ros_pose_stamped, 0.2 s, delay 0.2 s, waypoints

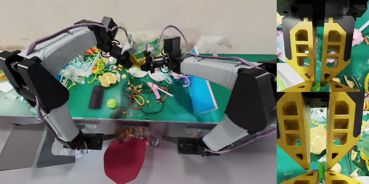R 395 16 174, 7 96 -28, 100 -8 -2, 5. L 393 36 187, -7 -79 -61, -100 5 4, 15. Camera 57 -3 550, 42 3 -91, 4 -100 -2
right_pose: {position: {x: 0.3949, y: 0.0156, z: 0.1736}, orientation: {x: -0.591, y: -0.539, z: -0.433, w: 0.414}}
right_gripper: {position: 0.0048}
left_pose: {position: {x: 0.3934, y: 0.0363, z: 0.1870}, orientation: {x: 0.623, y: -0.645, z: 0.290, w: 0.334}}
left_gripper: {position: 0.0151}

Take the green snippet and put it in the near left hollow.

right_pose: {position: {x: 0.3945, y: 0.0161, z: 0.1750}, orientation: {x: -0.583, y: -0.543, z: -0.435, w: 0.419}}
right_gripper: {position: 0.0000}
left_pose: {position: {x: 0.3926, y: 0.0370, z: 0.1948}, orientation: {x: 0.617, y: -0.651, z: 0.301, w: 0.325}}
left_gripper: {position: 0.0148}
